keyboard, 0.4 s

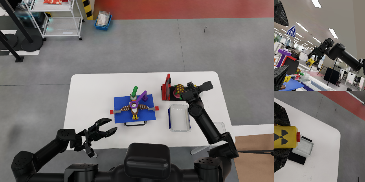R 391 1102 577, 38 76 53, 40 38 -83, 48. L -117 1051 327, 89 -17 42, 31 91 -27, 85. Camera 1280, 0 89 45, 100 -1 0

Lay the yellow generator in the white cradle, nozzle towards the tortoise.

R> d41 f14 w20 k10 e11 j8 x44 L> x1
